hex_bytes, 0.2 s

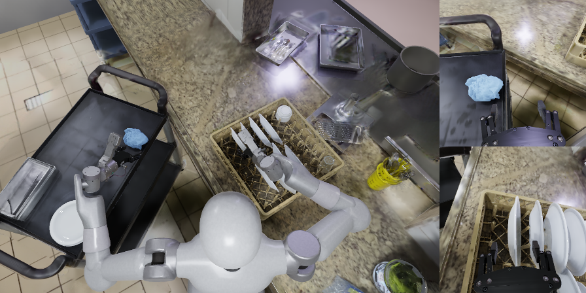R 118 1090 582, -31 63 71, 78 -26 57, 60. L -398 1080 556, 29 57 77, 93 3 -37, 71. Camera 1308, 0 88 47, 100 0 0

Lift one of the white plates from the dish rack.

7CC8258977EE7F280A9AA800800800800800800000
